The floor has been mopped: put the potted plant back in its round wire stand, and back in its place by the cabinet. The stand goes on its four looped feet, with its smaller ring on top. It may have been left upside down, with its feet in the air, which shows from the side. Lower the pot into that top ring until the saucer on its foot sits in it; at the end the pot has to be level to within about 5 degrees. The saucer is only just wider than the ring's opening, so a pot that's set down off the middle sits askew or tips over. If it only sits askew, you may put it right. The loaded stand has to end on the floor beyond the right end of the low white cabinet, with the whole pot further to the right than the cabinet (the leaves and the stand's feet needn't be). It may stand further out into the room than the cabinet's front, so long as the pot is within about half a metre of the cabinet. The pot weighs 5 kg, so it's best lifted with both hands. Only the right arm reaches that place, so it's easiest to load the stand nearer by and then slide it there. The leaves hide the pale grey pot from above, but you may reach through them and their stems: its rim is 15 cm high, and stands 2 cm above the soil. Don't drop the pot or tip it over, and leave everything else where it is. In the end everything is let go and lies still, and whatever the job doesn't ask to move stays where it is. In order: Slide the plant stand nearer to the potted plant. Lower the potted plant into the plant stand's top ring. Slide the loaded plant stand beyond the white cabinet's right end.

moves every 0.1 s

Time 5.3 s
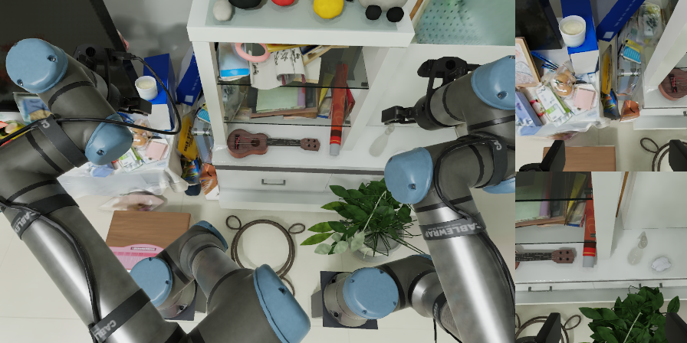C562 R591647363503588547600500494088 L422646370500588548600503495087

L502506502
L510523508498501498500
L523549515496502496500
L538575519494503495500
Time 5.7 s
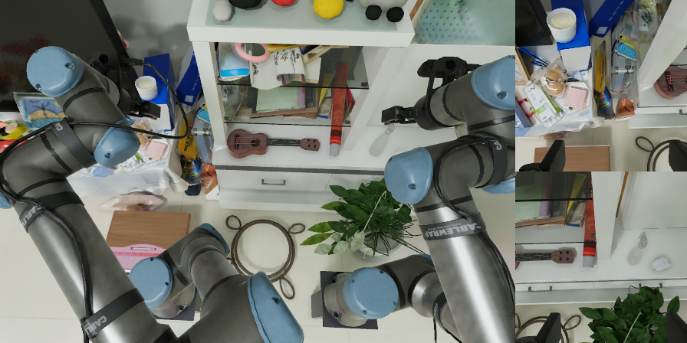C562 R591647363503588547600500494088 L427657373503589545600499494087

L554595515492503495500
L569609504491503495500
L580616488490504496500
L583616469490504497500
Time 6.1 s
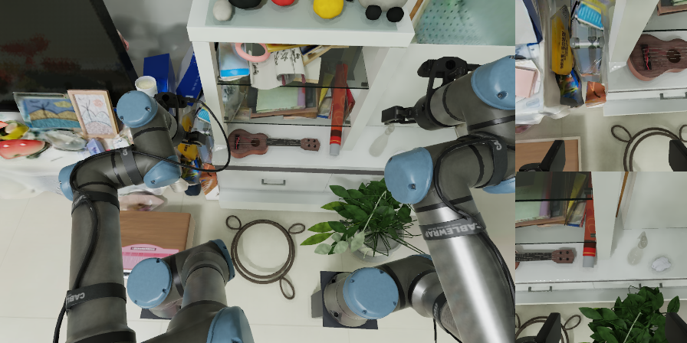C562 R591647363503588547600500494088 L451695373510593535599493490087

L579609453490504499500
L568597441492503500500
L554580438493503501500
L537559445495502501500
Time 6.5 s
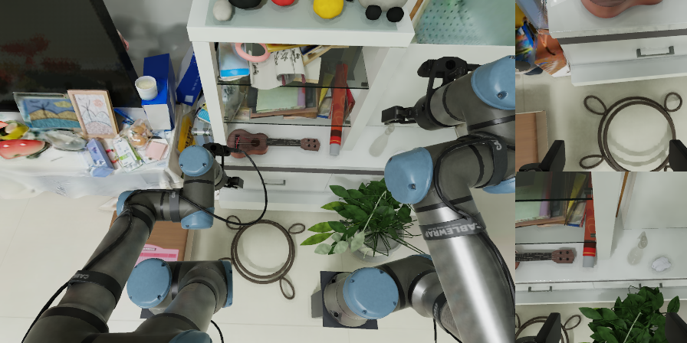C562 R591647363503588547600500494088 L475729353512596525599491487087

L521535464497501501500
L508515483
L502504496
hold
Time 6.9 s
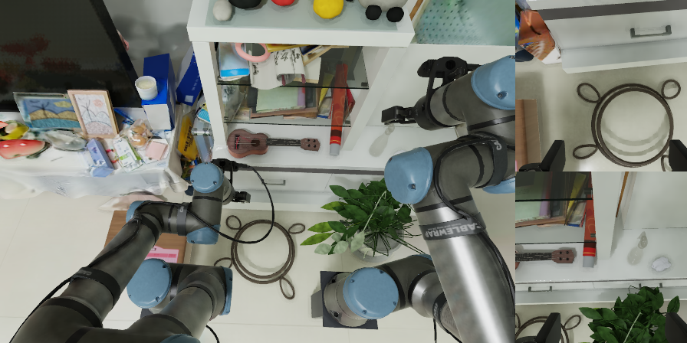C562 R591647363503588547600500494088 L479735347511597523599492486087

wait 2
L501501501
L504502503
L510505506499501499500
L516508511498501499500
L522513514497501498500
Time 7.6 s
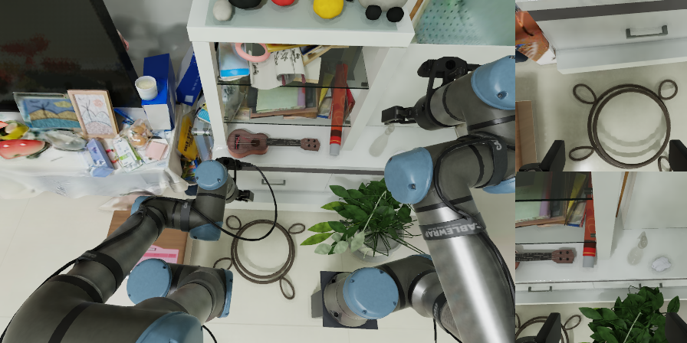C562 R591647363503588547600500494088 L482737349512597521599491486087

L527518515497501498500
L532524515497502497500
L538530514497502497500
L543537512496502497500
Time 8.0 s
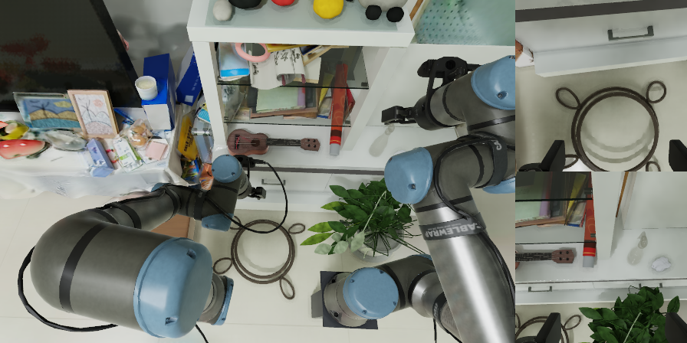C562 R591647363503588547600500494088 L494747354516597517598487484087

L546544508496502498500
L548551504495502498500
L549558497495502498500
L549564491494502498500
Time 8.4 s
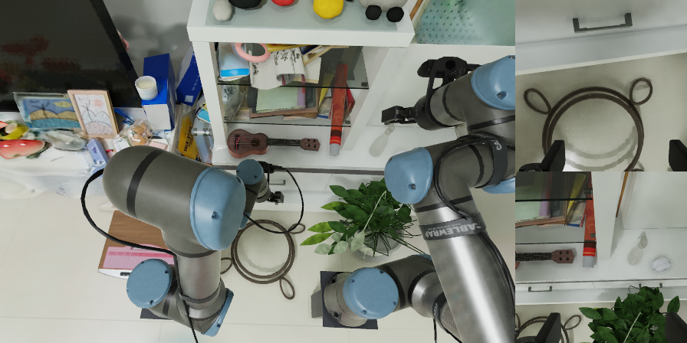C562 R591647363503588547600500494088 L511765355519598511597483483087

L548569482494502498500
L544571476495502499500
L539573469495502499500
L533572464495502500500
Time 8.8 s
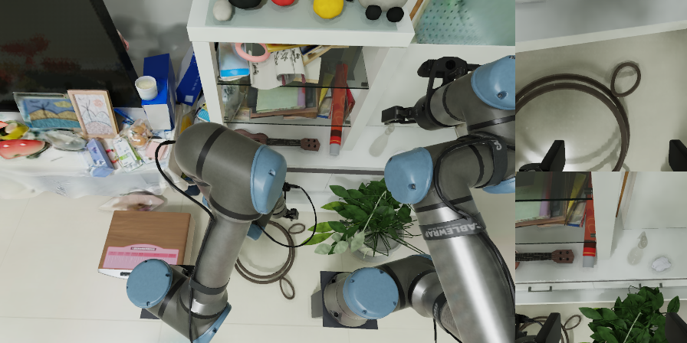C562 R591647363503588547600500494088 L527791346520598504596481481087

L527570461495502499500
L521565459495501500500
L515559460496501500500
L510550463496501501500
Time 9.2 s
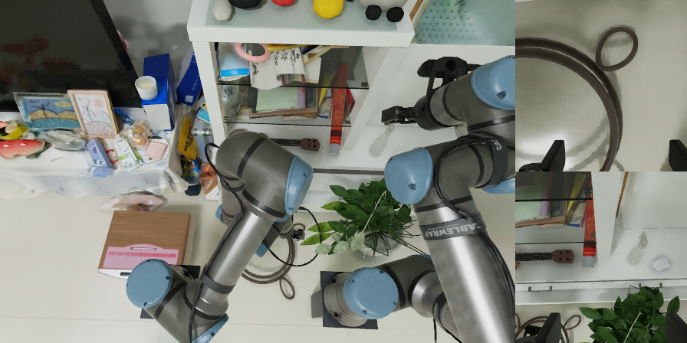C562 R591647363503588547600500494088 L534814332520598498596480481087

L506541469
L504530476
L502519485
L501508493
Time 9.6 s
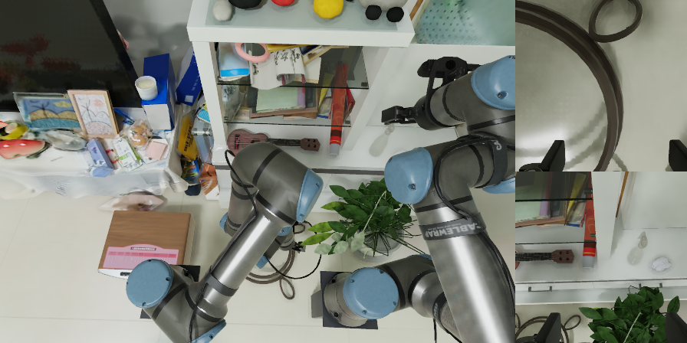C562 R591647363503588547600500494088 L535824324520598497596480481087

L500502499
hold
hold
hold
L502506500499500500460
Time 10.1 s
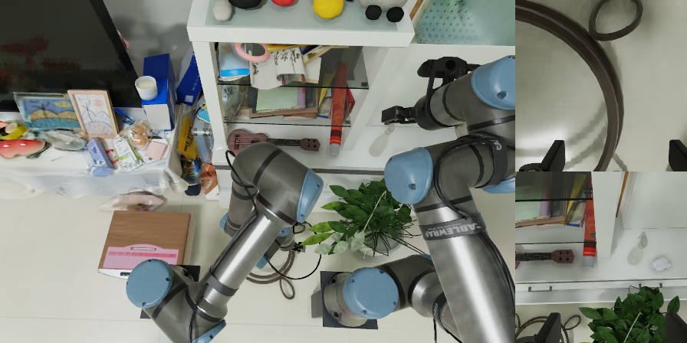C562 R591647363503588547600500494088 L535824324520598497596480481087

L503512500499500500460
L504516499499500500460
L503515498500500500464
L503513498500500500479
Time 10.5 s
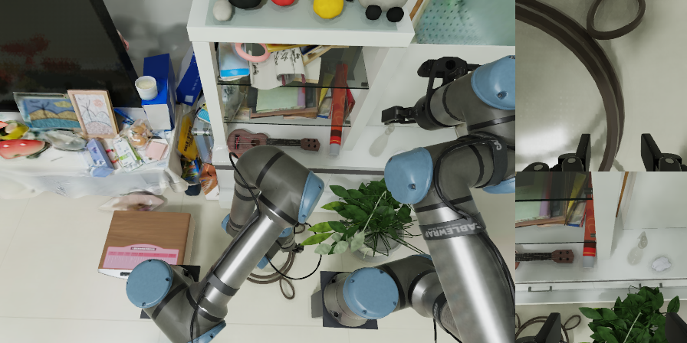C562 R591647363503588547600500494088 L536829324520598496596480481042

L503512498500500500489
L502510499
L502509499
L502509499
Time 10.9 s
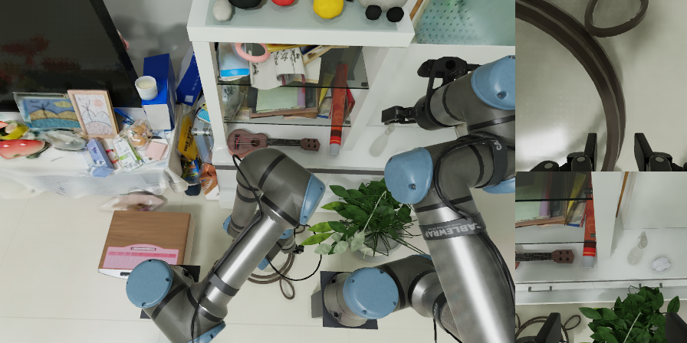C562 R591647363503588547600500494088 L537833323520598496596480481036

L502508499
L502508499
L501507500
L501507500
